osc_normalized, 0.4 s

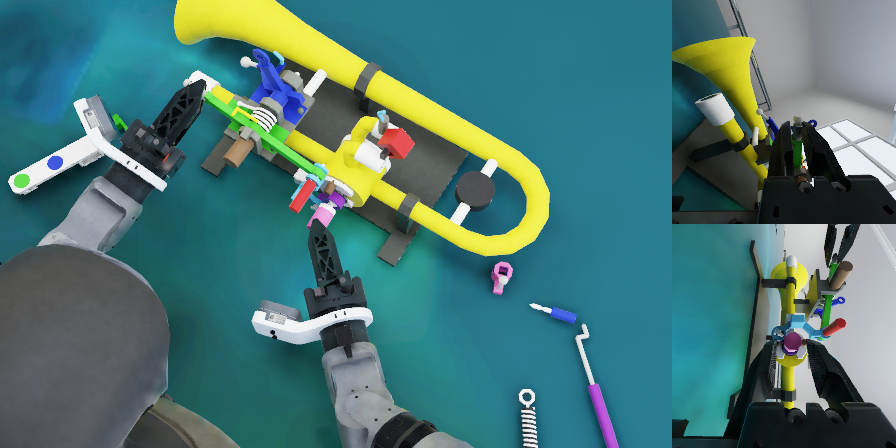R 297 -29 70, 80 60 -2, -1 4 100, 30. L 368 142 154, 96 -22 20, -24 -16 96, 10. Camera 6 -175 949, 33 14 -93, 40 -92 0

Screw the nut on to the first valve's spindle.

[0.004, 0.002, 0.003, 0.000, 0.000, 0.000, 0.23, 0.000, 0.000, 0.000, 0.000, 0.000, 0.000, 0.93]
